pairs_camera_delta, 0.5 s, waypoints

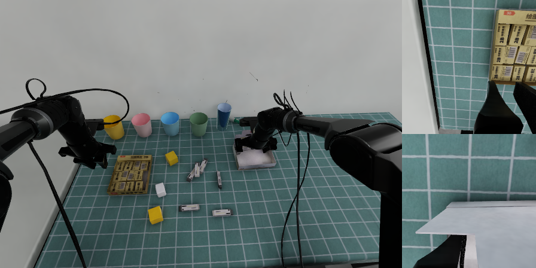R 203 65 725, -3 50 87, 100 -5 6, 100. L -315 93 558, -2 66 75, 100 -4 6, 28. Camera 603, 1 -66 -75

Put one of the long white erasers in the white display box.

R: position x=+0 y=-5 z=-17 rotation rx=-0.1 ry=+0.0 rz=+0.2 grip=-40 | L: position x=+0 y=+0 z=+0 grip=-1
